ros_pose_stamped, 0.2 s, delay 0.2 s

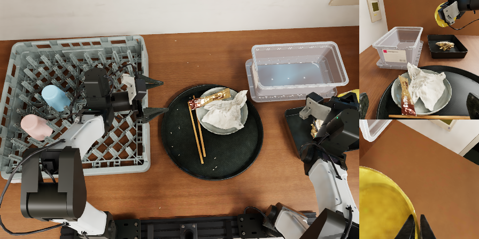R 325 -468 229, 74 -66 -15, 40 25 88, 6. L 367 62 202, 14 -99 -10, -99 -14 -1, 85. Camera 24 18 881, 37 0 -93, -5 -100 -1
right_pose: {position: {x: 0.3246, y: -0.4676, z: 0.2295}, orientation: {x: 0.601, y: 0.461, z: 0.122, w: 0.642}}
right_gripper: {position: 0.0056}
left_pose: {position: {x: 0.3668, y: 0.0625, z: 0.2020}, orientation: {x: 0.555, y: -0.490, z: 0.510, w: 0.438}}
left_gripper: {position: 0.0850}

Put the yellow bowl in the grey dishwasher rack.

right_pose: {position: {x: 0.3394, y: -0.3306, z: 0.2531}, orientation: {x: 0.536, y: 0.564, z: 0.306, w: 0.548}}
right_gripper: {position: 0.0000}
left_pose: {position: {x: 0.3668, y: 0.0625, z: 0.2022}, orientation: {x: 0.555, y: -0.490, z: 0.510, w: 0.438}}
left_gripper: {position: 0.0849}
